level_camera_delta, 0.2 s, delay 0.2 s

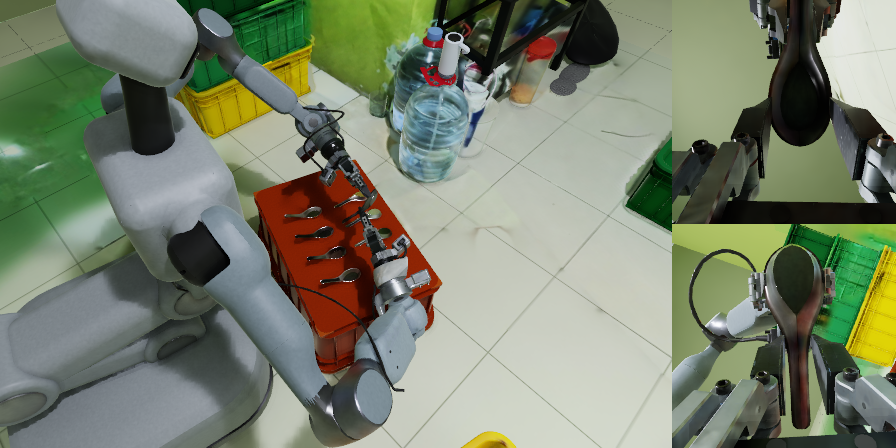R 65 878 722, -35 -24 91, 25 91 33, 18. L 86 858 760, 54 16 -83, 25 91 34, 36. Camera 1318, 0 79 61, 100 0 0

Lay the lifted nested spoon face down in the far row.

R500499499500500500489 L500499502500500500522
